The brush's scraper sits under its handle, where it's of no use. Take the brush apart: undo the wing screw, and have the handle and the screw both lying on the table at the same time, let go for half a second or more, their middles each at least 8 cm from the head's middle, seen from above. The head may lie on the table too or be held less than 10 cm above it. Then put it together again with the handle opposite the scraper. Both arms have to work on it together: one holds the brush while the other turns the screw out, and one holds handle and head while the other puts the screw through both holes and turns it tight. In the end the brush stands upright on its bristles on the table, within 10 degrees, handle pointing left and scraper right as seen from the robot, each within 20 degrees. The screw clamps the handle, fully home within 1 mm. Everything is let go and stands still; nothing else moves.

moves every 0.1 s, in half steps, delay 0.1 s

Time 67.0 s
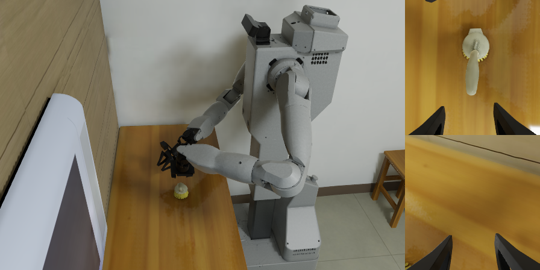C534 R446810626429555456448500585043e545778740 L475787583490591541599506512049e574728506

hold
hold
hold
hold
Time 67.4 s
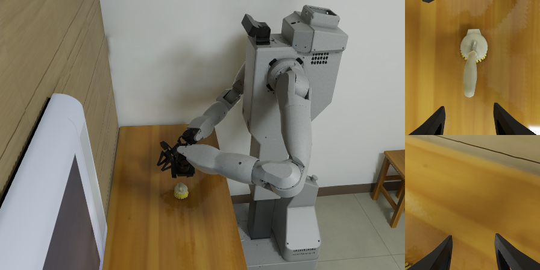C534 R446810626429555456448500585043e545778740 L475787583490591541599505512049e574728507

hold
hold
hold
hold
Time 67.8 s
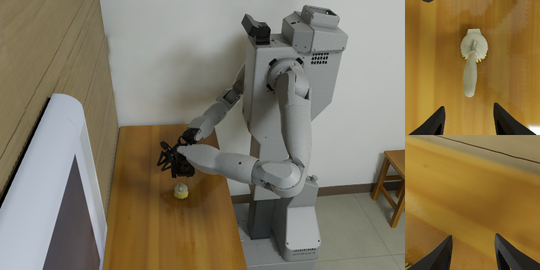C534 R446810626429555456448500585043e545778740 L475787583490591541599505512049e574728507

hold
hold
hold
hold
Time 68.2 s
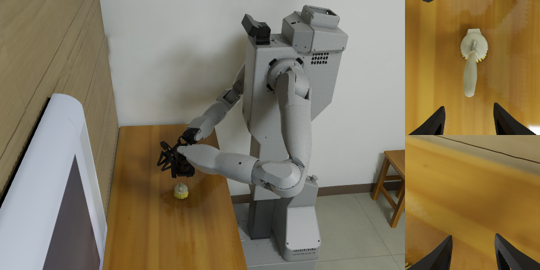C534 R446810626429555456448500585043e545778740 L475787583490591541599506512049e574728507

done
